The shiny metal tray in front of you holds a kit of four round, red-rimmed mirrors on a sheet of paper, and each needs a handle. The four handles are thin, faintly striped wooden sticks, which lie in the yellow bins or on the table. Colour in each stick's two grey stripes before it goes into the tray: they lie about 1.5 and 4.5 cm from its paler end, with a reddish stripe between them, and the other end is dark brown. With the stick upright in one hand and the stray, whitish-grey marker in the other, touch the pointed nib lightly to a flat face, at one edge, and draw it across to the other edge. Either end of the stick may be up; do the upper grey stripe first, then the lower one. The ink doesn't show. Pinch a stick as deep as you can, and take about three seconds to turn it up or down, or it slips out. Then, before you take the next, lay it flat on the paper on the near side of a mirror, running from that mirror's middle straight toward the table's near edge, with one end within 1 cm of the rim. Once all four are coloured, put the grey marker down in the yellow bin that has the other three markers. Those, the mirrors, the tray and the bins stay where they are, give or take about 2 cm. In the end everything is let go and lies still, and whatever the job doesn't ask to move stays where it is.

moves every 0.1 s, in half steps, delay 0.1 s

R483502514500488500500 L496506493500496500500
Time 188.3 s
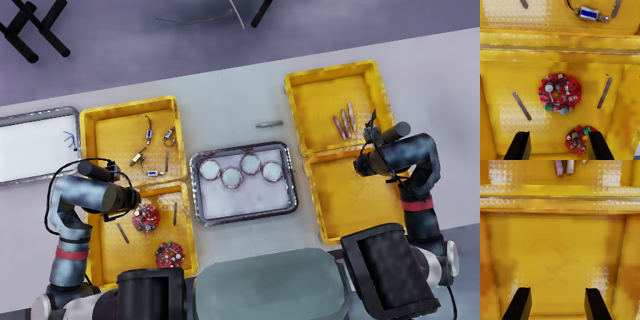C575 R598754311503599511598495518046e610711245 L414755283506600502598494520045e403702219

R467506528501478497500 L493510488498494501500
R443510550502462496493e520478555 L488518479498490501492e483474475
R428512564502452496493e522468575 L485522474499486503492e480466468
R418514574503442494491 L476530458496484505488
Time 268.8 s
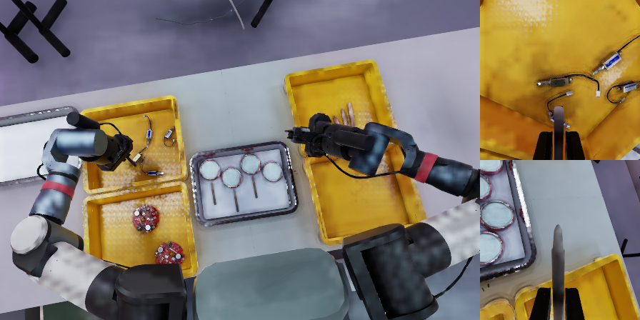C575 R546743336450575544513457589010e627673273 L407764324513598512567482572007e398682254

L591464506499480466493e502518487
L593468507499480466493
L592468508497480467493
L589468507496482465493
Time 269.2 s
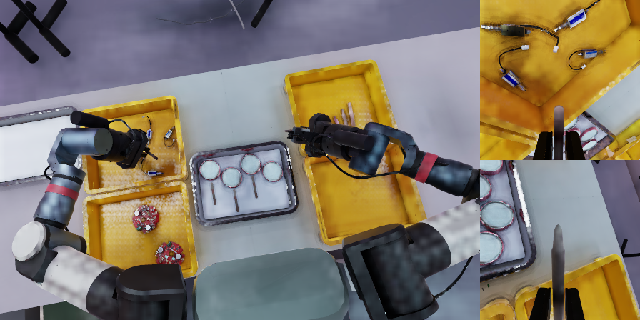C575 R546743336450575544513457589010e627673273 L425757326534592516548468581007e398685252

L587468508496482465493
L585470507495482466493
L586470506495482466493
L581472505494484464493
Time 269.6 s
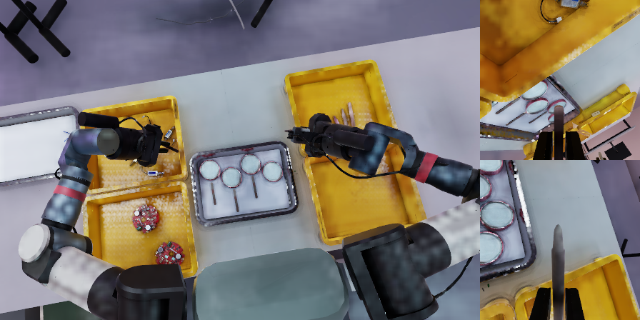C575 R546743336450575544513457589010e627673273 L443750327554582520528461588007e400688252

L578474504493486463493
L576476505491484464493
L575474503489486465493
L573474503489488465493e528542496
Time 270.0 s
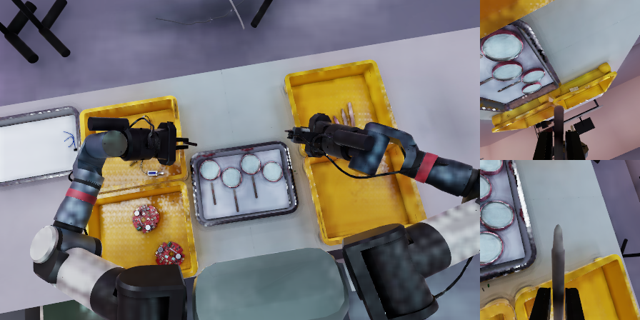C575 R546743336450575544513457589010e627673273 L462744329572565523504463593007e403695251

L566476504489488465493e532544496
R476498502 L564478500487488464493
R451494503 L560480500487490464493
R409484501 L557480500487492464493
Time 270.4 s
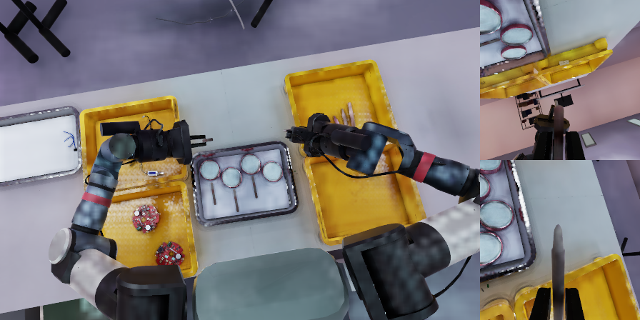C575 R543743336451575544514457589010e625676274 L475739329585547525488472595007e409703250

R386482502 L556482501484492463493
R384480502 L549484502484492463493
R397482501 L544484500485494465493
R423486498 L537486497487496468493
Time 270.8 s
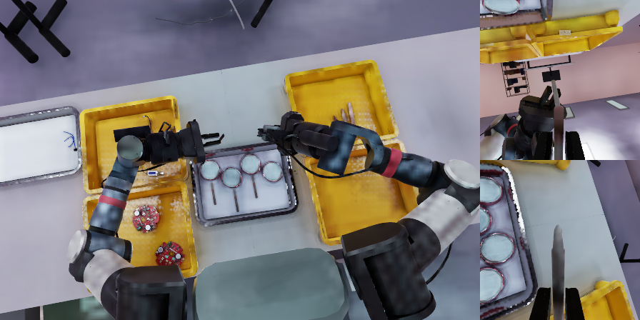C575 R524740337451575544514457589010e615689282 L486735329593526525478487597007e416709250

R439490493 L532488496487496473493
R452496488e459532512 L521494497491498480493
R456498483e461532508 L515496498494500485493
R462496482 L507498501496500493493
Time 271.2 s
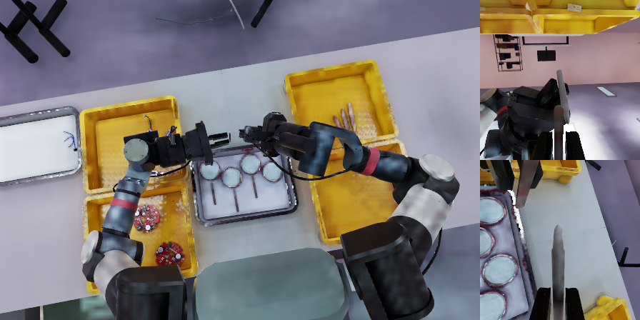C575 R513739335451575544514457589010e605696286 L492733328596512526475498597007e421713249

R466496485
R479498491
R491498496
hold
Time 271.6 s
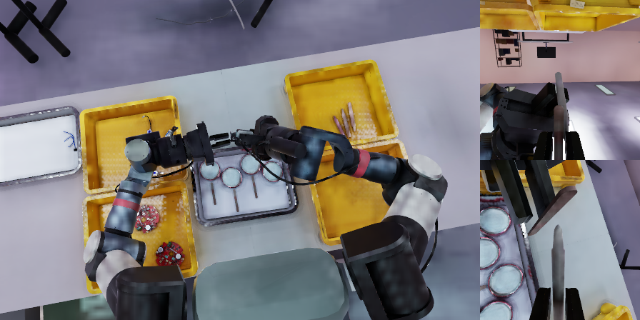C575 R508739333450575544514457589010e601699287 L493733328596510525474500597007e422714249

hold
R497498495
R498496492
R497496490
R496498493
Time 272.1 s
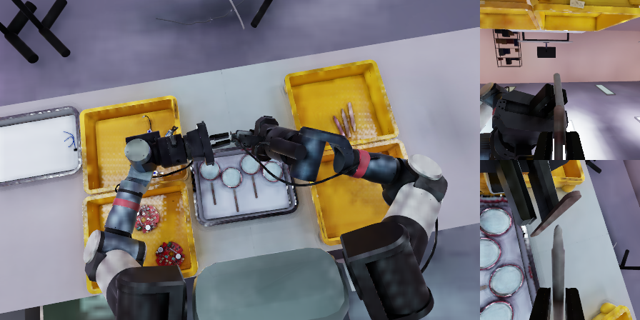C575 R508738332450575544514457589010e601699287 L493733328596510525475500597007e422714249

R497500495
R495500496
R495500496
R496500498
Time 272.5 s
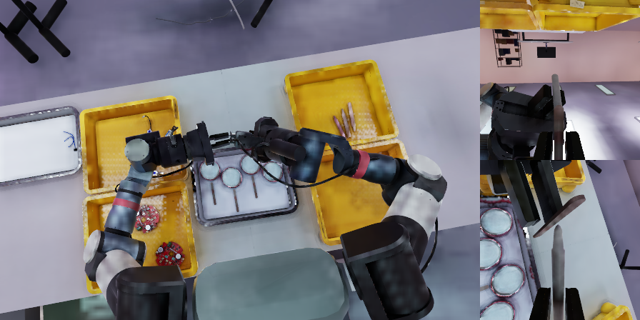C575 R507738332450575544514457589010e601699287 L493733328596510525475500597007e422714249

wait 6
R499500498
hold
hold
hold
hold
R499500498
R498500497
R499500494
R501500493
R501500493
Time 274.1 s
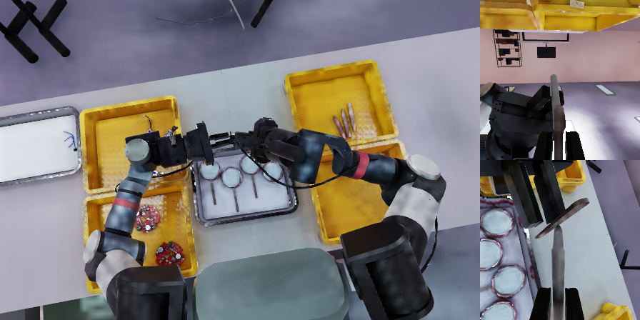C575 R507738331450575544514457589010e601699287 L493733328596510525475500597007e422714249

R501500493
R501500493
R500500496
hold
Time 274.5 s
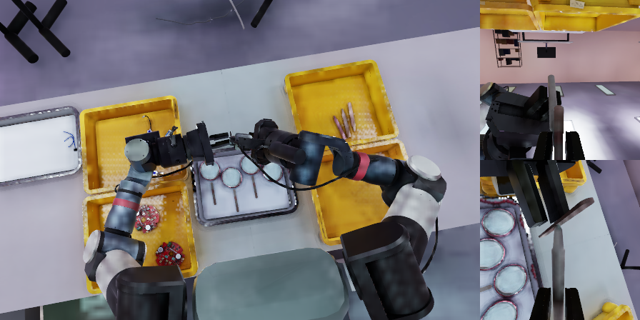C575 R507738330450575544514457589010e601699286 L493733328596510525475500597007e422714249

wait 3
R500500496
R501500493
R501500493
R504502495
R510502501
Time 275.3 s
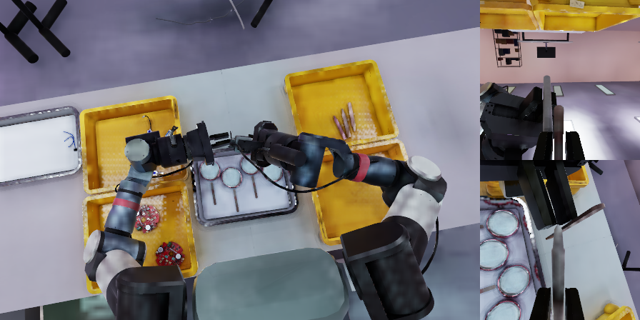C575 R507738328449575543513457589010e601699286 L493733329596510525474500597007e422714249

R514502504
R516508512
R515512519
R511522524
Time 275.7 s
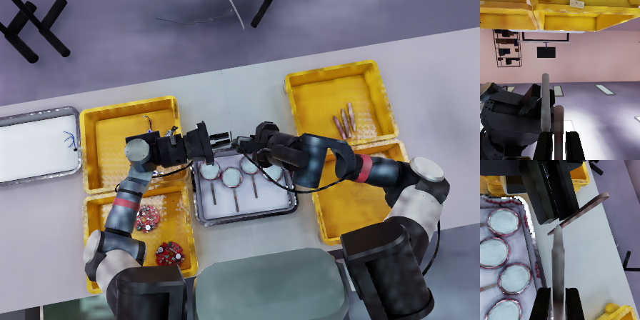C575 R508739329449575543513457590010e602699285 L493733329596510525474500597007e422714249

R507526524
R501528518
R497526515
R496520509
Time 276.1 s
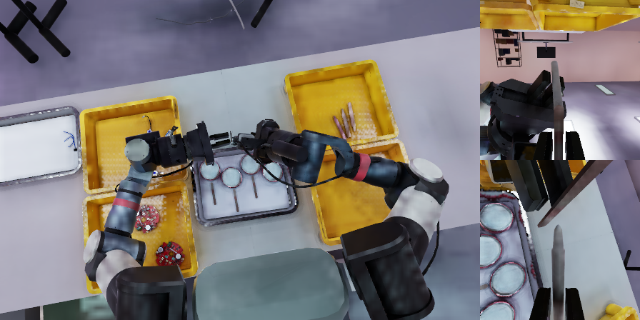C575 R508744332450575543513457589010e602700285 L493733329596510525474500597007e422714249

R498512505
R502506503
R504504502
R503502505
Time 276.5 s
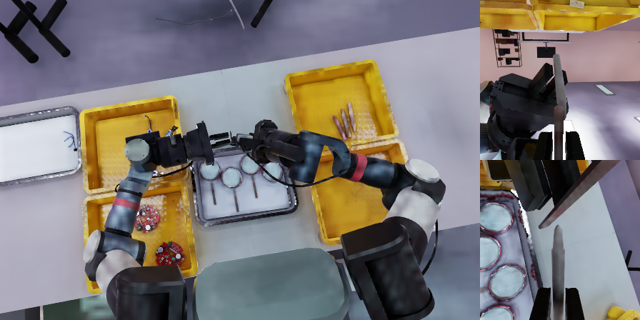C575 R508746332450575543513457589010e601701285 L493733329596510525474500597007e422714249

R503502505
R503500505
R502500503
R502500503
R502500503
R500500500
R498500497
R494502494
R496504493
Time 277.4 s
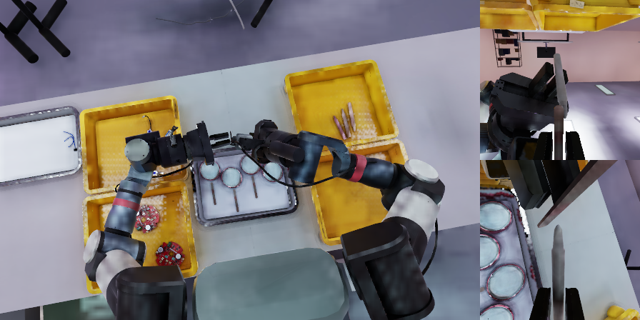C575 R507746333450575544513457589010e601702284 L493733329596510525474500597007e422714249

R496504493
R497502495
R495502496
R496502498
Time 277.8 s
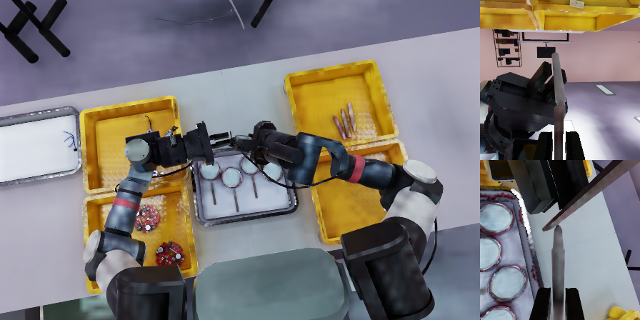C575 R507746332450575544513457589010e600702284 L493733329596510525474500597007e422714249

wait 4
R501500497
R500500496
R502500495
R503500494
R503500494
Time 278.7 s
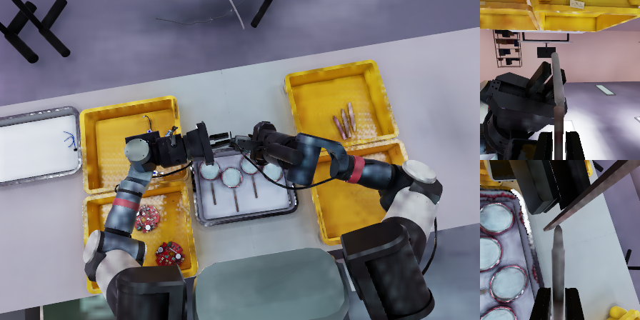C575 R507746331450575544514457589010e600702284 L493733328596510525475500597007e422714249

R502500495
R502500495
R502500496
hold
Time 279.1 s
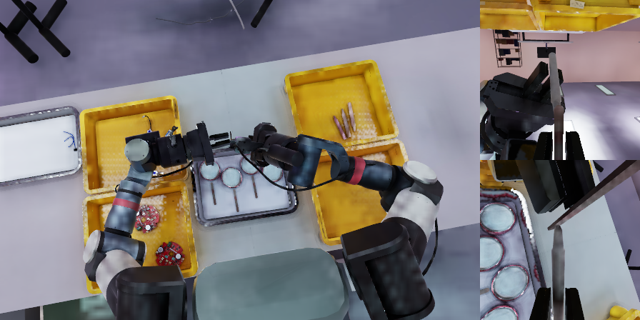C575 R507746331450575544514457589010e600702284 L493733328596510525475500597007e422714249

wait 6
R501500497
hold
R501500497
R502500495
R505500497
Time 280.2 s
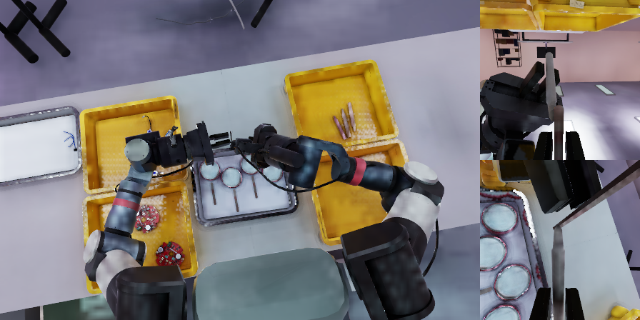C575 R507746329450575543513457589010e601702283 L493733329596510525474500597007e422714249

R510502501
R525502507494506497491
R535500510487512498491
R560498521478524498491 L512502498507500508493
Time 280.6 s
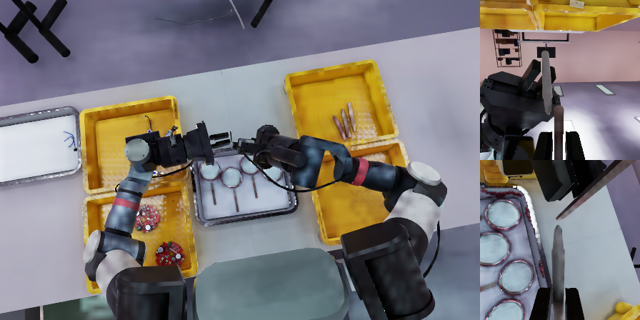C575 R510747329451577542515461591010e603701283 L493733329596510525474500597007e422714249

R579500526469532499491 L527506494512500516493
R600506538463542496491 L543512487518504527493
R611510543459548496491 L552518482522506536493
R614512548459552493491 L554516481526508538493
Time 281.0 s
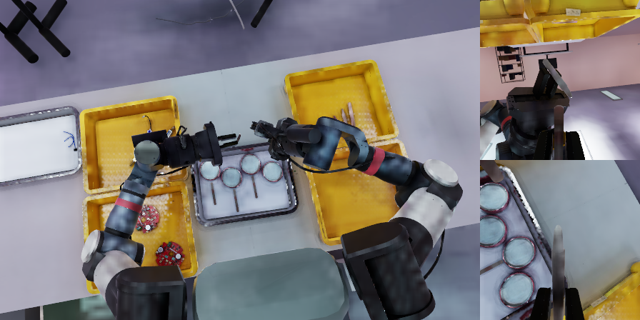C575 R526748334461586532538483591010e608696284 L499734327594522526476486596007e421713249

R614512551462552489491e505484509 L550516483525510536493
R609512551465554487491e495492512 L547518482523512537493
R605512548466556489491 L546518481523514537493
R597524542470554487491 L542520481523516537493
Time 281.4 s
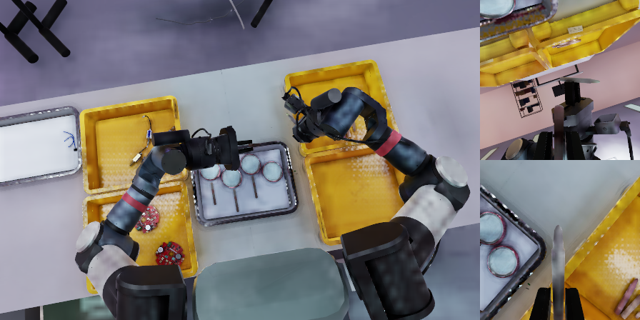C575 R550751343478596518569503572010e609692286 L510738324587542525490465593007e419710253

R592534540472554484491 L538522481523516537493
R569548528475548484491 L535524480523518537493
R550554520480542486491 L534526479521520537493
R535552513484534488491 L534528479518522536493
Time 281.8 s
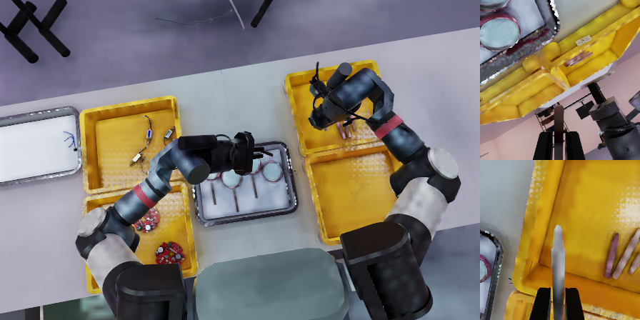C575 R567760349493600504591505541010e604691291 L517743320576560524512451586007e421707260

R529546511487528489491 L531530478518522536493
R518532508492520491491 L528530477515524535493e543500531
R512522505496514493491 L526532476515526535493
R505510504498506497491 L524534477513526536493
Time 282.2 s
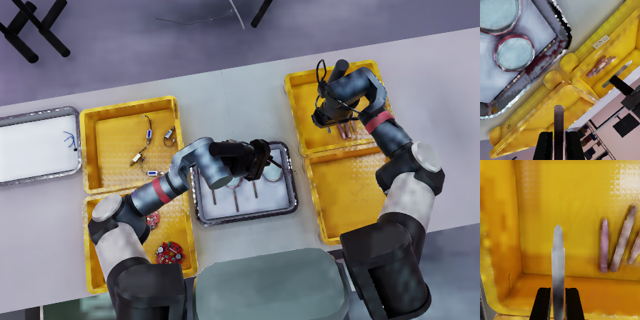C575 R572768351500600497597501523010e597693294 L523750316562576521539447576007e429706267

R502504503 L519538478512526537493
L518540478511526535493
L515544478511528535493
L514544476508530535493
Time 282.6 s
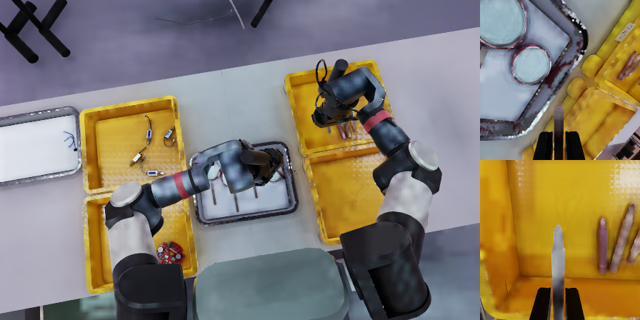C575 R573769351501600496598500521010e596693295 L526758311544588518564455562007e439704274

L514544476506530536493
L512546477505530534493
L511548475504530535493
L507552475502530536493
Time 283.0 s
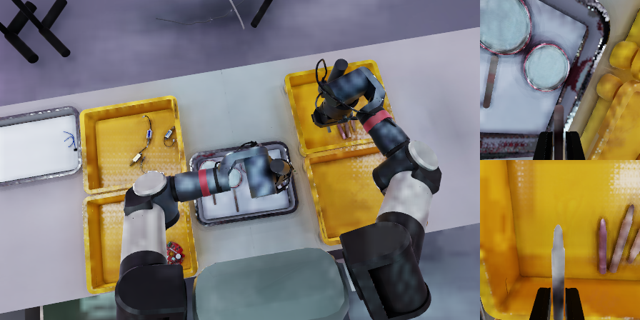C575 R573769352501600496598500521010e596693295 L529767306525596514585471543007e451702279

L509552474501532534493
L506546478498528529493
L505542481499524526493
L504530486499516519493
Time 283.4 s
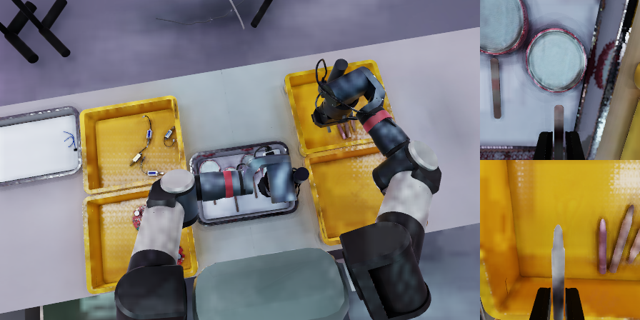C575 R573769352501600496598500521010e596693295 L530777301506599511597491524007e464701280

L502522487498512513493
L498512497498506508493
L497504499
hold
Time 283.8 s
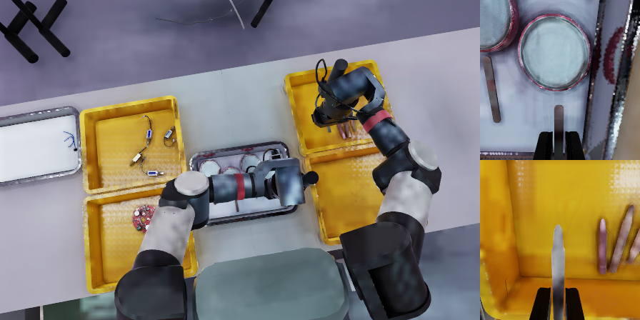C575 R573769352501600496598500521010e596693295 L531781299499600509599499517007e471701279

hold
hold
R502516499 L496514498
R502530499 L495526496
R499550498 L495534491
